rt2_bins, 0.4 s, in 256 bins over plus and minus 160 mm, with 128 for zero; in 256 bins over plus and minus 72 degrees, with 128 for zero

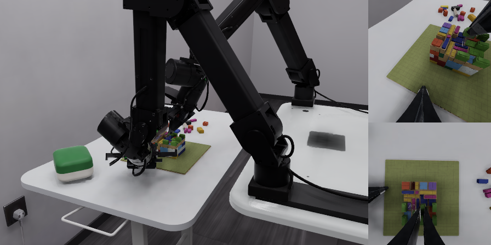R 311 54 73, 44 -1 -90, 1 -100 2, 7. L 345 154 16, 33 -75 -57, -91 -41 1, 0. Camera -72 841 409, 38 -86 -34, -91 -40 0

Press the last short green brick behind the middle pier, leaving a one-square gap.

0 127 128 124 128 128 128 252 128 128 128 128 128 128 255
